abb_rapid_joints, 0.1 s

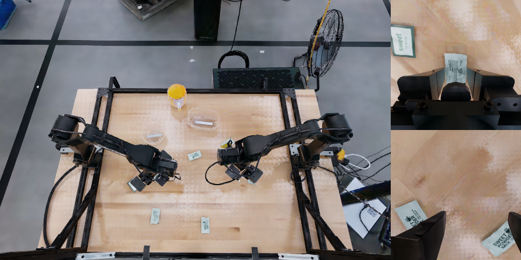R joints 8 96 59 -49 -1 -41, -37 -168 56, -1 6 -100, 67 75 4, 56. L joints -11 102 60 -50 0 29, -63 178 33, 0 2 -100, 75 -66 -1, 31. Camera -302 6 1020, 41 0 -91, 1 -100 0
T_ROB_R: MoveAbsJ [8.0,96.3,59.3,-49.2,-0.8,-41.1], vmax, fine, tool0;
T_ROB_R: g_MoveTo 55.5;
T_ROB_L: MoveAbsJ [-11.4,101.5,59.8,-49.7,-0.1,29.4], vmax, fine, tool0;
T_ROB_L: g_MoveTo 31.0;

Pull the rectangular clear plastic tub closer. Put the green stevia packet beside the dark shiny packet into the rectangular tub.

T_ROB_R: MoveAbsJ [15.9,89.7,48.2,-47.9,-0.1,-50.0], vmax, fine, tool0;
T_ROB_R: g_MoveTo 56.1;
T_ROB_L: g_MoveTo 27.3;
